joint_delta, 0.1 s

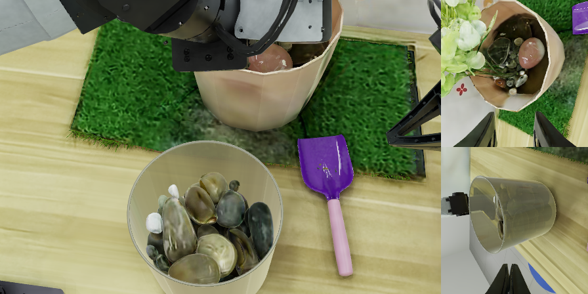R joints 9 77 67 -80 -54 -4, 188 -142 224, -13 80 -59, 18 -57 -80, 4. L joints -57 89 99 -69 -22 34, 251 37 298, 58 -21 -79, -81 -15 -56, 30. Camera -125 1 740, 47 6 -88, 13 -99 0

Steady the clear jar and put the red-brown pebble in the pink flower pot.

R500500500500500500501 L499499502499500499499
